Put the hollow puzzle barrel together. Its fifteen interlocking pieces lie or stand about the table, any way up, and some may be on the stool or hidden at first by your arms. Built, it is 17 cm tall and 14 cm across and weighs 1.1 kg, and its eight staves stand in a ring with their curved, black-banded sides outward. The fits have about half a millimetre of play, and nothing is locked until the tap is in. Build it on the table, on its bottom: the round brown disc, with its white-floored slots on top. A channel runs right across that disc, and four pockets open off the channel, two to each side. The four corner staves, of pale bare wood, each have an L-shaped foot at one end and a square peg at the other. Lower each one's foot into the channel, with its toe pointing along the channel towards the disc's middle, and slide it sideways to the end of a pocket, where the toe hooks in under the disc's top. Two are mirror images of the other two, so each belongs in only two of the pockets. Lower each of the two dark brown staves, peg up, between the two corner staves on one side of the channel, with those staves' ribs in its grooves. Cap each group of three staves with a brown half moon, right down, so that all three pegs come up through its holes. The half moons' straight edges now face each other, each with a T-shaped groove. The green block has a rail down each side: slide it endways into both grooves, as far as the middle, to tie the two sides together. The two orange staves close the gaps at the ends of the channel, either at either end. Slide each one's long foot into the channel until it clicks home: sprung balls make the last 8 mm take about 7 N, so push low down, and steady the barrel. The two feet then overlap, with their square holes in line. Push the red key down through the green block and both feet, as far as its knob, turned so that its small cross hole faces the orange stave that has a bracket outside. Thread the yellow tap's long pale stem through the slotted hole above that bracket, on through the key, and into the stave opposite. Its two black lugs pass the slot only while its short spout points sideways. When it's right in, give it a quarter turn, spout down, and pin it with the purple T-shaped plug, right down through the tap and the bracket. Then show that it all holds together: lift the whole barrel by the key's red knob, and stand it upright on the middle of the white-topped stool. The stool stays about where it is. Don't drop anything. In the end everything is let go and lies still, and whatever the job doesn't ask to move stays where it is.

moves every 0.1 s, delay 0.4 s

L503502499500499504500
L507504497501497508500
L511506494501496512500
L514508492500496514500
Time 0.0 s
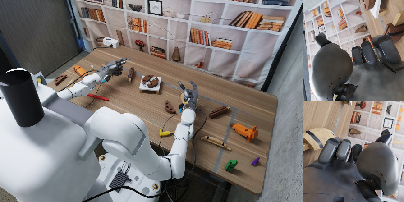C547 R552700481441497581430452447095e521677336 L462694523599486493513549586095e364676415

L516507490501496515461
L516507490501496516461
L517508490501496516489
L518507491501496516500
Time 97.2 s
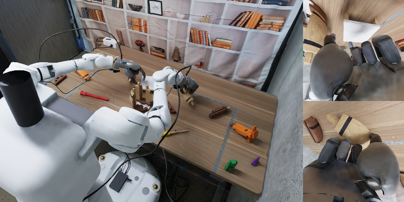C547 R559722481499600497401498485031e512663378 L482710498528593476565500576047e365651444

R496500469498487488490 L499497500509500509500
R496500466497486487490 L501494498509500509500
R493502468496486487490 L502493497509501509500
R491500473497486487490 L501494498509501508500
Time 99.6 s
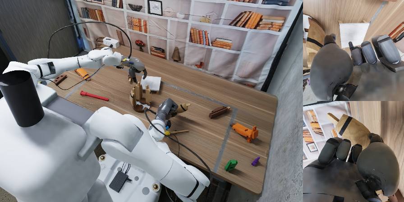C547 R538715441581548533503553415031e538660314 L482706498496600506566498575047e366648446

R479498502498487487490
R477496505498487486490
R477496507498487486490
R475496511498486487490
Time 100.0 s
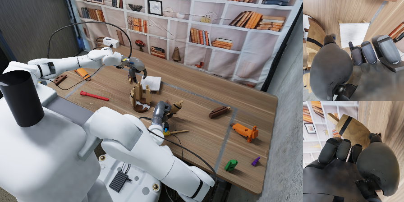C547 R531714439582534547529547416031e540656312 L482706498496600506566498575047e366648446

R474496513498487487490
R472495517498487487490
R470494521498487487490
R482494515499492492490
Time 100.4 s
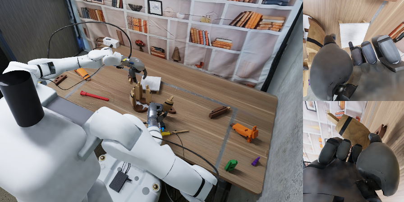C547 R521713441576519562553536423031e541654312 L482706498496600506566498575047e366648446

R482494516500493493490
R476496520499491491490
R476496519499492493490
R481495518500493494490
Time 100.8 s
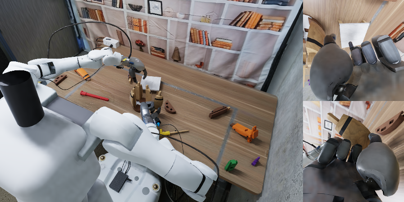C547 R511712447567509574571522433031e542655316 L482706498496600506566498575047e366648446

R483497516500494494490
R485498514500495495490
R488499512499496496490
R492499509500497497490
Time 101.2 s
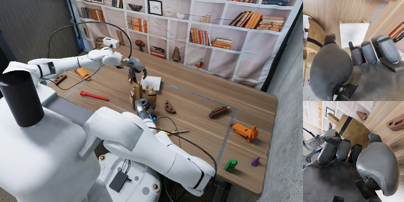C547 R502711454558503581581512442031e542657321 L482706498496600506566498575047e366648446

R496501506
R497506503
R497507502
R497507502500499500490
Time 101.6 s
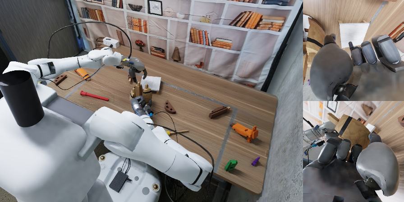C547 R497711459553500585584506447031e541659325 L482706498496600506566498575047e366648446

R497507502
R498507502
R498504501
R498502500
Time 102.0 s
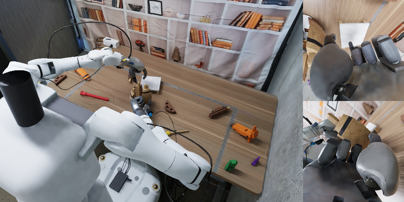C547 R496713460553499585585506447031e540660326 L482706498496600506566498575047e366648446

hold
hold
hold
hold
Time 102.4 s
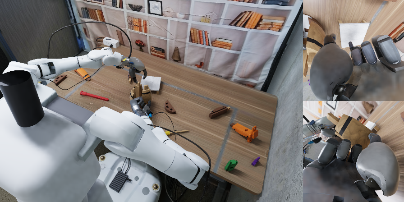C547 R496715460553499585585505448031e539661327 L482706498496600506566498575047e366648446

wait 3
R500503500499500499490
R500507501
R501511501
R501512500
R501511500
R500508499
R500505499
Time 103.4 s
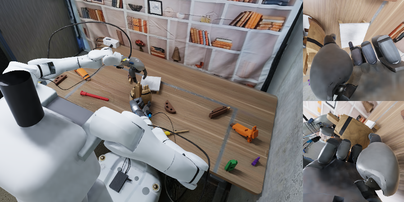C547 R495718460552499585585505448031e539662327 L482706498496600506566498575047e366648446

R499504499
R499503498
R499501497
R499500497
